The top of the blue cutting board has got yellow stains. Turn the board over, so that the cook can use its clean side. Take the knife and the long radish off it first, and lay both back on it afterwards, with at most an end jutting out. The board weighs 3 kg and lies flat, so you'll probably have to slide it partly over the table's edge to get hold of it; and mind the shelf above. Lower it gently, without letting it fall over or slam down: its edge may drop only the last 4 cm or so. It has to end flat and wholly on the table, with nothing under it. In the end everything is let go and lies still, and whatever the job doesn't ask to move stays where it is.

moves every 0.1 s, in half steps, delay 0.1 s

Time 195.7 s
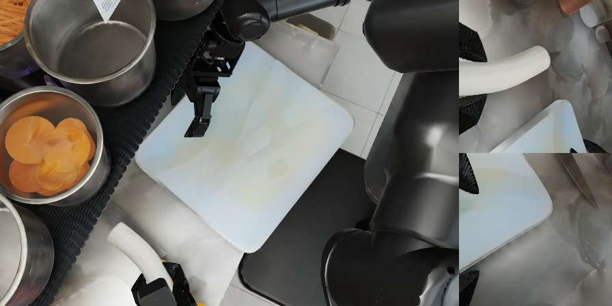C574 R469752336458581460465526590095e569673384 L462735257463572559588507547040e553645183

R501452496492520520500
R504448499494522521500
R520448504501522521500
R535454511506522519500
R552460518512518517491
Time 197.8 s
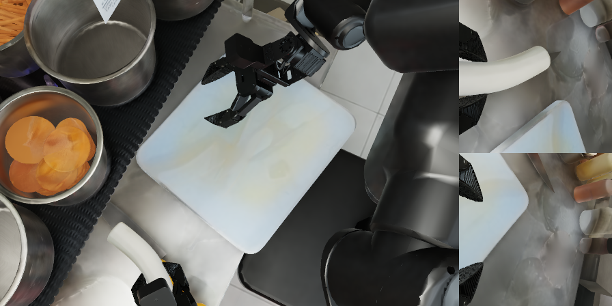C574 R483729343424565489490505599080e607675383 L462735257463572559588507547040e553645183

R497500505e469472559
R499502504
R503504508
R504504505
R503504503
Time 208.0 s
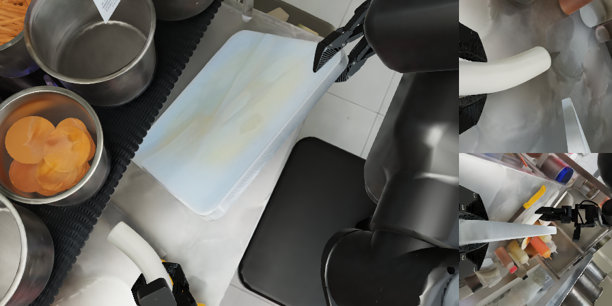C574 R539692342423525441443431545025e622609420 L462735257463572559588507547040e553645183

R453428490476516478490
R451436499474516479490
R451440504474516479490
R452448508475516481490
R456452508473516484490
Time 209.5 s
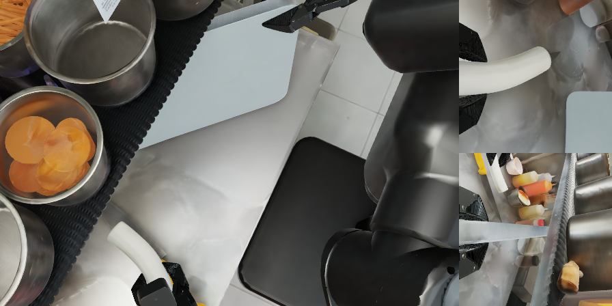C574 R513672359412533466468512594024e622597419 L462735257463572559588507547040e553645183

R504500518467520496490
R508506518468522498490
R514512516468522498490
R518518517466522499490
R521524518466522499490
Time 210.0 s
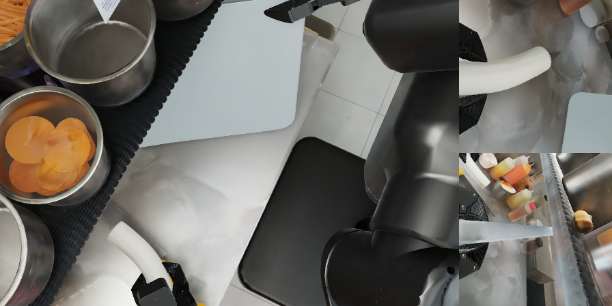C574 R515677367408530476489539592024e622601419 L462735257463572559588507547040e553645183

R525528517466522501490
R529534518465520501490
R531540517465520503490
R535546511466520505490
R537550509466520505490
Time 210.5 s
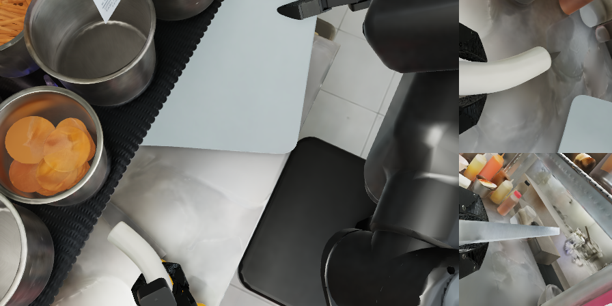C574 R523687373404526487507564577024e623613419 L462735257463572559588507547040e553645183

R522528501478510505490
R522528497480510504490
R528538497475514506490
R524530496479512507490
R524532490481512506490
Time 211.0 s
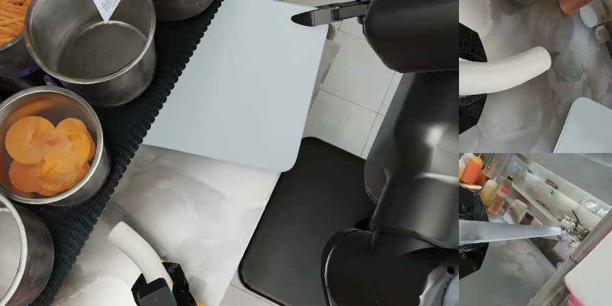C574 R531699375403523494515579560024e625627416 L462735257463572559588507547040e553645183

R530540488475514508490
R527536487479514507490
R527536480482512508490
R530544477478514511490
R530542475480514511490
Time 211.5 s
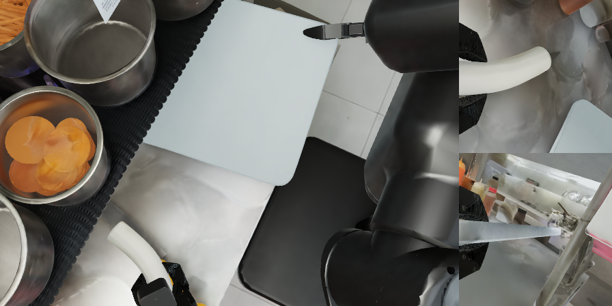C574 R539712374402518502517589543024e627639410 L462735257463572559588507547040e553645183

R527542472482514510490
R528546470483514512490
R529548465481514513490
R515526476488508508490
R515526474490508508490
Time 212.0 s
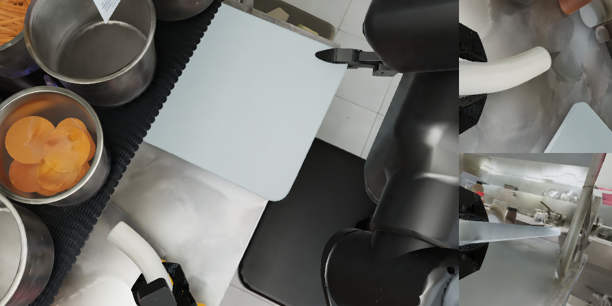C574 R546725368402513512515595526025e631653397 L462735257463572559588507547040e553645183

R519536468487512513490
R523544461485512513490
R520544460485512513490
R520546458485514513490
R514528466489510510490
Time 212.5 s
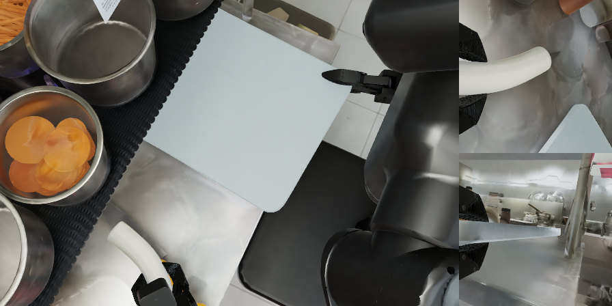C574 R552737361402507520510599513025e633662384 L462735257463572559588507547040e553645183

R509522470492508509490
R510524472492508509490
R508518474492506507490
R505514477494504506490
R506514479496504508490
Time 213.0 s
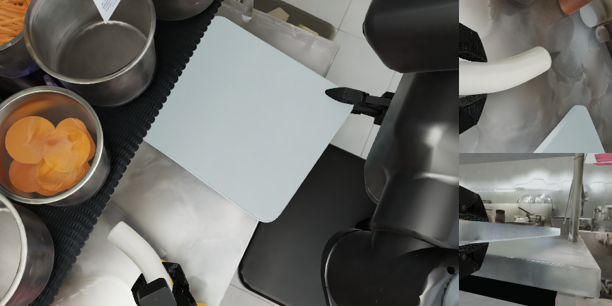C574 R554744355404504527505600505025e632669372 L462735257463572559588507547040e553645183

R505514477496504508490
R501506485497502505490
R500502487497502505490
R502502487497502505490
R502504487497504505490
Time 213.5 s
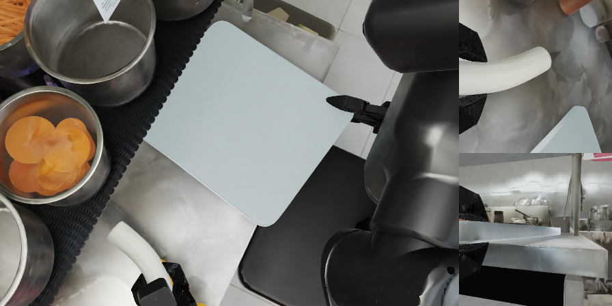C574 R555748352404502529503600502025e630672366 L462735257463572559588507547040e553645183

R502504487497504505490
R502504487496504506490
R501502489
R500500494e505498484
R498500494e509496489
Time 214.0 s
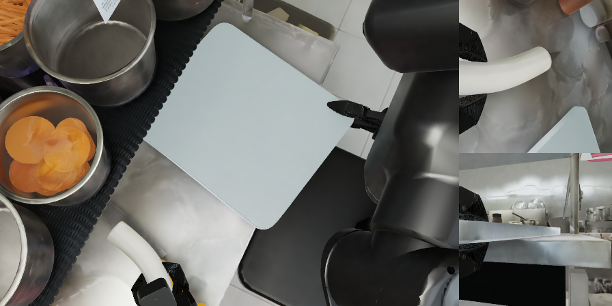C574 R556750350405499531500600501024e628674361 L462735257463572559588507547040e553645183

R500500494
R498500494
R498500494
R498500494
R498500494
R498500494
R498500494
R498500494
R498500494
R498500494
R498500494
R498500494498500501537
R498500494498500501537
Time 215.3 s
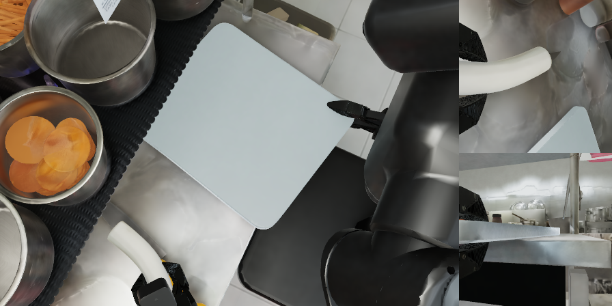C574 R556750350405499531499600500025e629673360 L462735257463572559588507547040e553645183

R499498496498500501533
R502498499500500500516
R502498499500500500505
hold
hold
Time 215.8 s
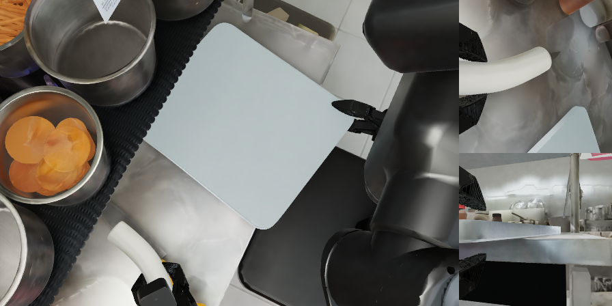C574 R556750349405500531500600500059e630673360 L462735257463572559588507547040e553645183

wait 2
R528500491499494496518
R556500479497488492518
R553502482499490492514
R553504480497490492523
R558504477497486492518
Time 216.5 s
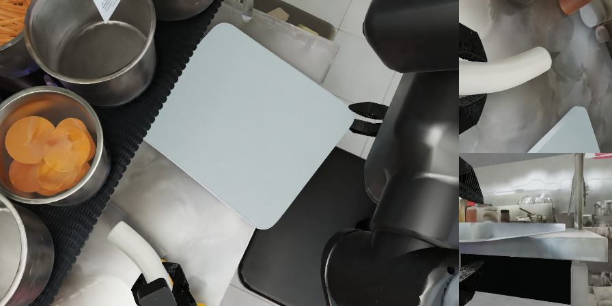C574 R564750346403504525504600499078e633671362 L462735257463572559588507547040e553645183

R549506482497490492514
R522528476497492486507e511492490
R500550462495492478500e503502482
R500536475497496484500
R497534472497494486500
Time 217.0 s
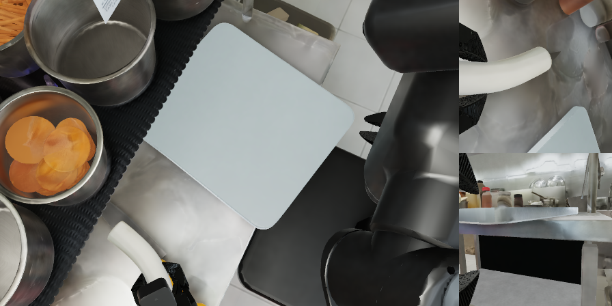C574 R571756339403516517515599497095e636669361 L462735257463572559588507547040e553645183

R492552465498492480500
R491534473497496486500
R482508496
R478500509
R473500513
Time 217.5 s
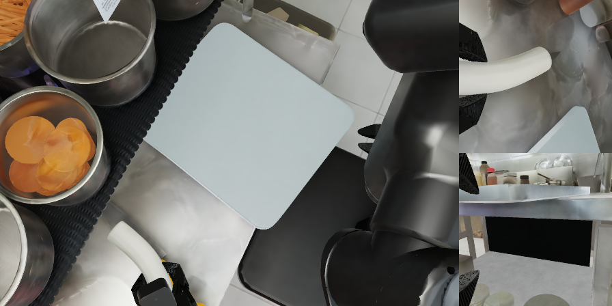C574 R569763334404526513526596496095e635670360 L462735257463572559588507547040e553645183

R473500515
R475500515
R475502515501500497500
R470502516501500496500
R461498523501500496500
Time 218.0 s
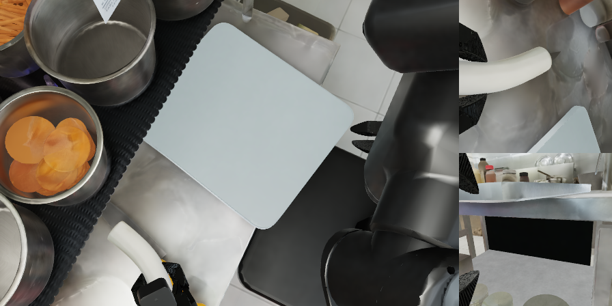C574 R565763336405529512528596495095e634670363 L462735257463572559588507547040e553645183

R459496524501500496500
R461496523501502497500
R461496521501502497500
R461496521501500496500
R458494525499500498500
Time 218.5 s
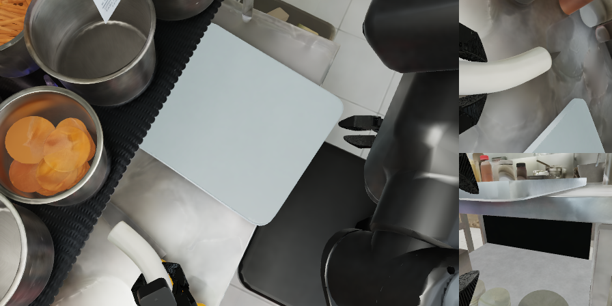C574 R560764339407535512534594495095e633669369 L462735257463572559588507547040e553645183

R459494524499502498500
R459496522501502497500e496498514
R459496522501500497500
R500500500
R500500500500500500500
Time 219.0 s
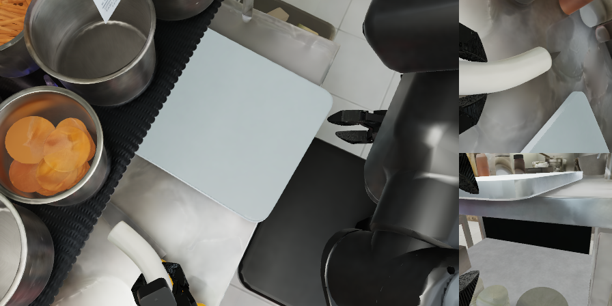C574 R555764341409539511539592494095e633668373 L462735257463572559588507547040e553645183

R500504500
R496500501
hold
hold
hold
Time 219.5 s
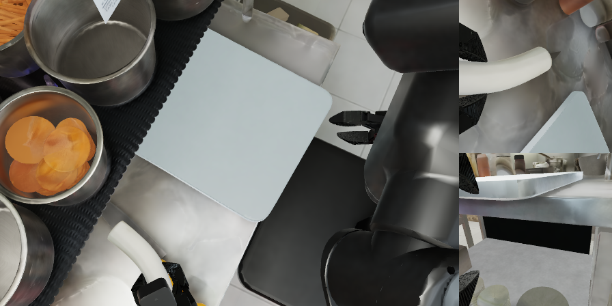C574 R556764341409539511539592494095e633668372 L462735257463572559588507547040e553645183

hold
R493498504
R486496509502500499500
R479494513
R475496515501500497500
R473496515
R464492518
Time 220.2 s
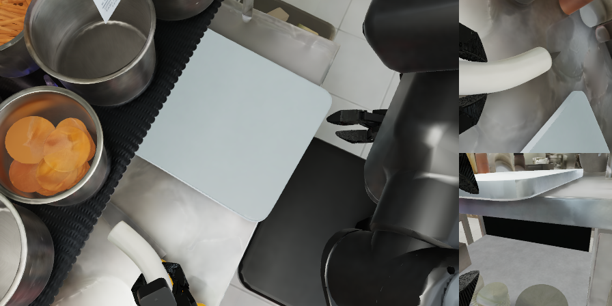C574 R554764342410542511542591494095e632668374 L462735257463572559588507547040e553645183

R462492519501500502500
R462492519500500500500
R463492521
R462492519502500499500
R462494519
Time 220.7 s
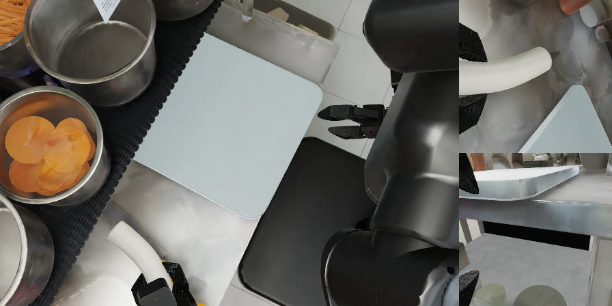C574 R549764344411544511544590494095e631668377 L462735257463572559588507547040e553645183

R462492519501500502500
R462492519500500500500
R463492521
R461490521503502501500
R462490519
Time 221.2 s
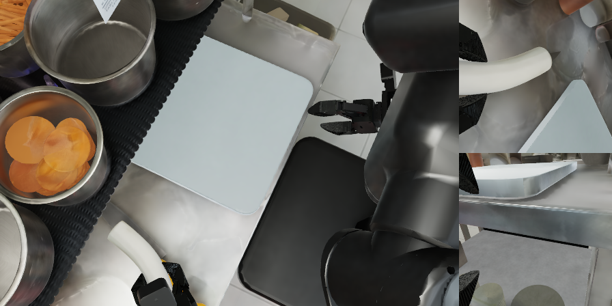C574 R545765347412547510547588494095e629667380 L462735257463572559588507547040e553645183

R491480505
R518472492
R531476486
R549468475
R558450470
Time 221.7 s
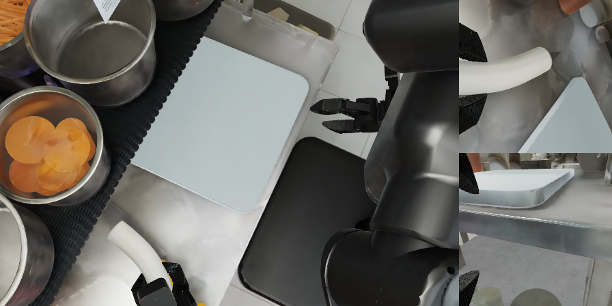C574 R546760346412545512545589495095e631666380 L462735257463572559588507547040e553645183

R545466477
R520490489e519486500
hold
hold
hold
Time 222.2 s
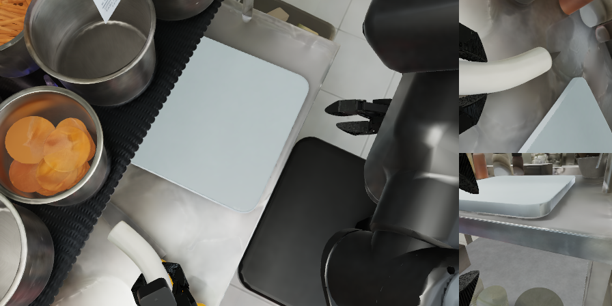C574 R553754343412546512545589494095e636663380 L462735257463572559588507547040e553645183

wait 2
L508498529
L515498558
L522496579
L521496577
L521496577
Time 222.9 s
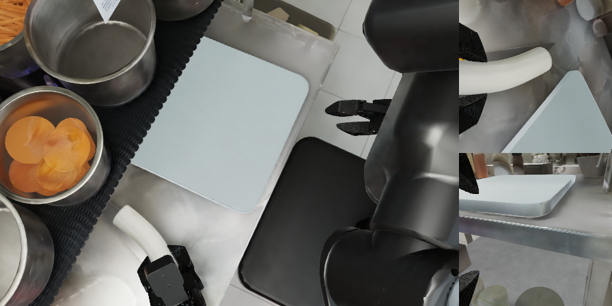C574 R553754343412546512546589494095e636663380 L465735267462572558588507548040e551648185

L519494578
L519494578502504499490
L520494580
L518494578
L520494580
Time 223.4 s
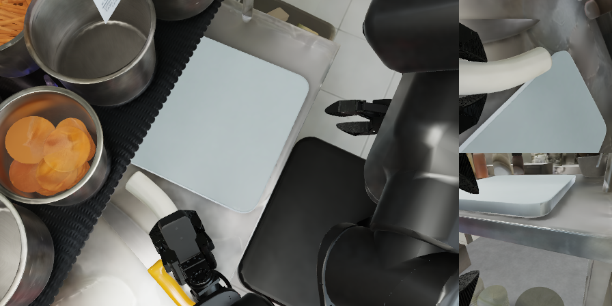C574 R553754343412546512546589494095e636663380 L470735284463572559588507547040e547656189

L519494578
L519494578501504502490
L518494580
L518492580
L520492580
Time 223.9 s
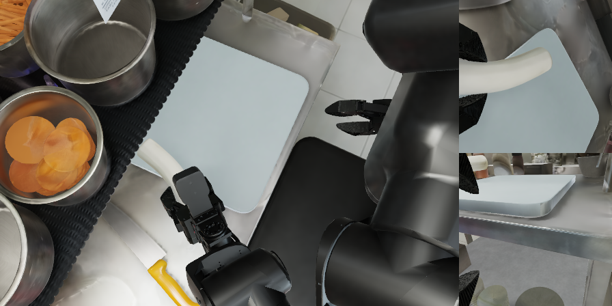C574 R553754343412546512546589494095e636663380 L474735302464573558589508546039e543666198

L519492578
L520492580
L520494580502504499490
L519496578
L517496577
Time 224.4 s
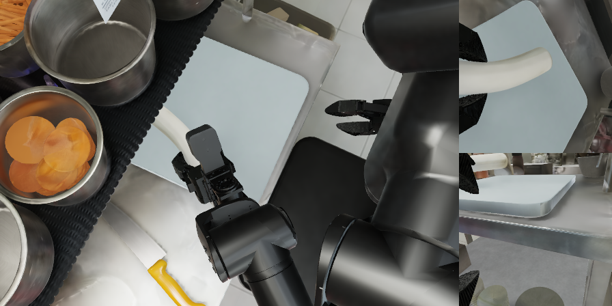C574 R553754343412546512546589494095e636663380 L479734320464572559589507545039e540676212

L519494576
L519496578
L519496578
L521496575
L521496575502504499490
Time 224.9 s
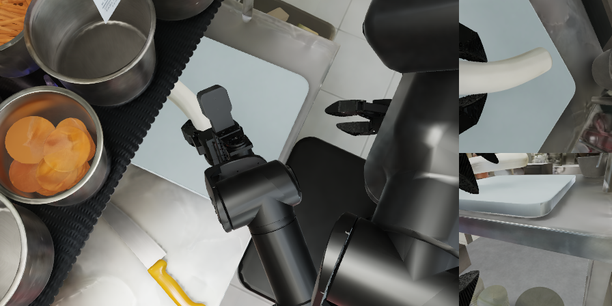C574 R553754343412546512546589494095e636663380 L484734338465572559589507545039e538683228

L521498575
L518498574
L518508568
L516518556
L514520542
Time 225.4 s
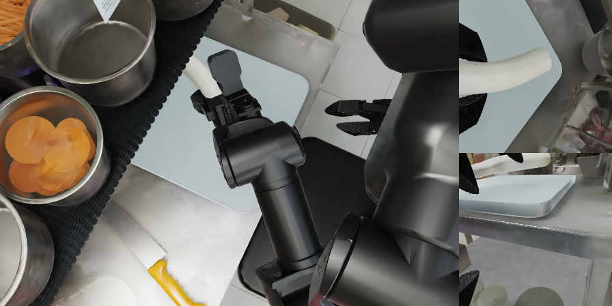C574 R553754343412546512546589494095e636663380 L488735355466572560590506543039e537686242

L510514530e483500518
L506516519e478498505
L499520511
L499522504
L504516505
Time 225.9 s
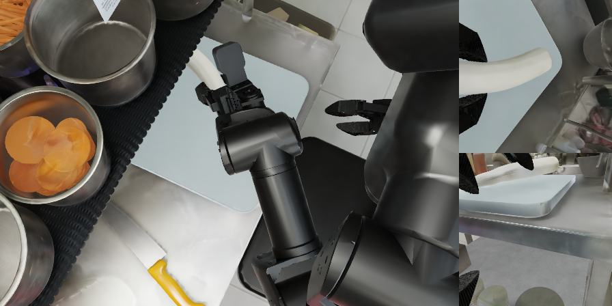C574 R553754343412546512546589494095e636663380 L490740361466572560590506543039e535686246

L502512506
L502510506e480498496
L502510506e477498495
L499512503
L500514500
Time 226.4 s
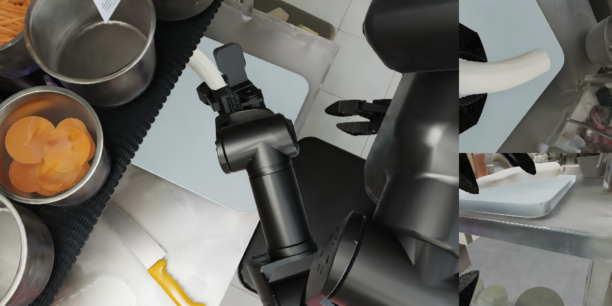C574 R553754343412546512546589494095e636663380 L490742362466571561590506543039e532685245

L501512497
L503512495
L504512494e488498496
L504512494e488498496
L504512492
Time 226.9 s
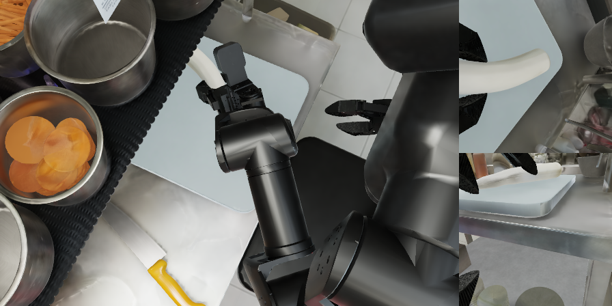C574 R553754343412546512546589494095e636663380 L490742363465571561590506544039e531685246

L504512492
L504510492
L504510492
L504510492
L504510492
L504510494
L504510494
L504510492
L504510492
L504510494497502499531
L504510494497502499531
L503508495498500501528
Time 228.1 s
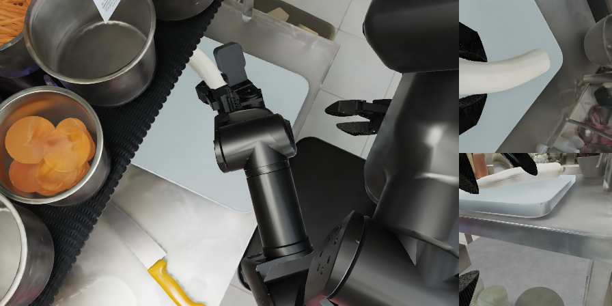C574 R553754343412546512546589494095e636663380 L490744362466572561590507543049e530685245

L499492504503500501513
L500492506
L499494504
L497494503
L499496503
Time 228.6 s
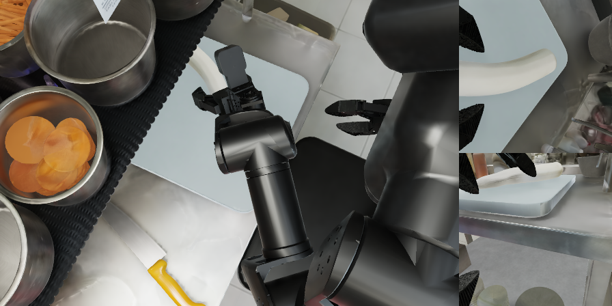C574 R553754343412546512546589494095e636663380 L490744362466572561590507543069e531685244

L511470477
L526442451
L524442437
L514456434500496500500
L506470437
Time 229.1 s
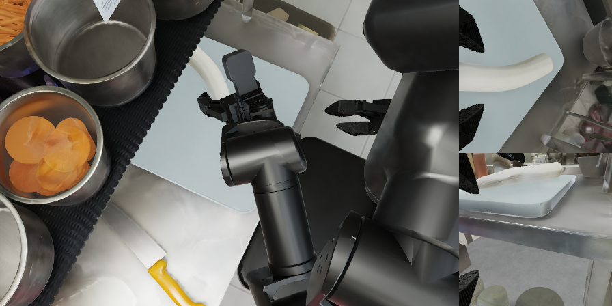C574 R553754343412546512546589494095e636663380 L494734353466571561590507543069e533684237

L499482435499496498500
L489492428499494498500
L482498422499492498500
L489500447
L488500445500496500500
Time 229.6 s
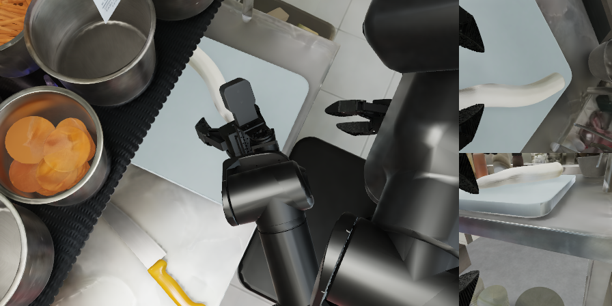C574 R553754343412546512546589494095e636663380 L493730338464572560588506547069e537681223

L487496437502496499500
L484500421500494500500
L491502446
L491502446497494499500
L487496437499494498500
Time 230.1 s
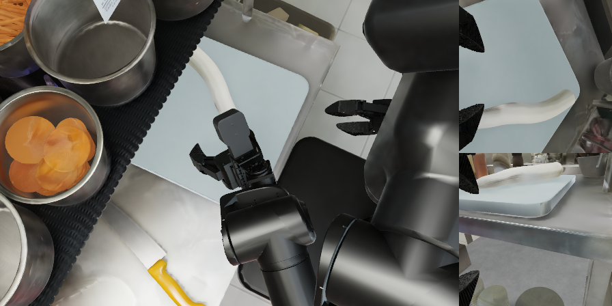C574 R553754343412546512546589494095e636663380 L490730324462571559587505550069e540674209

L482498422499494498500
L487502443
L489504442498496501500
L489502434500494500500
L486508420499494498500
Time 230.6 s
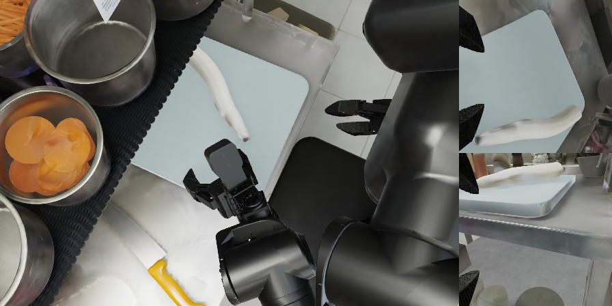C574 R553754343412546512546589494095e636663380 L487729309460571558585504553069e543666198

L492508444
L489512442497494499500
L489512434499494498500
L486516418497494499500
L491514440
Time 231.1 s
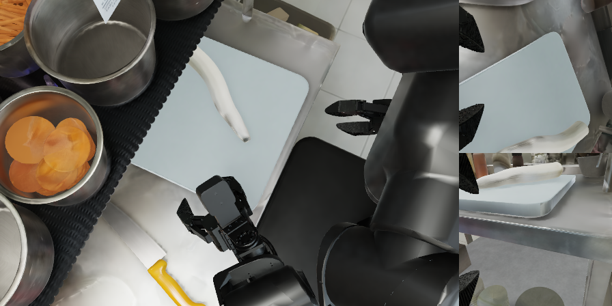C574 R553754343412546512546589494095e636663380 L484730295458571557582503557069e547654188

L491516442497494499500
L489516434499494498500e530466484
L488522420497494497500
L489516442497494499500
L489514442498494501496
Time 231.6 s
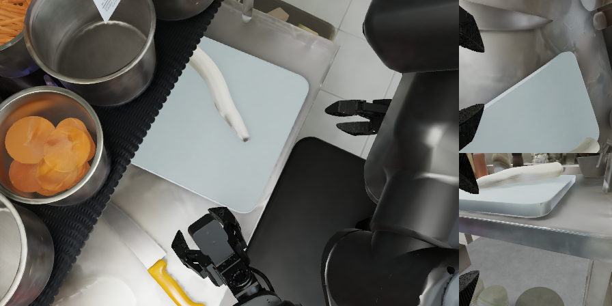C574 R553754343412546512546589494095e636663380 L481733280457571555580502560069e553645183

L487514435500494500500
L486520418497494499500
L489516441
L489516442499494498500
L487514435499494498500
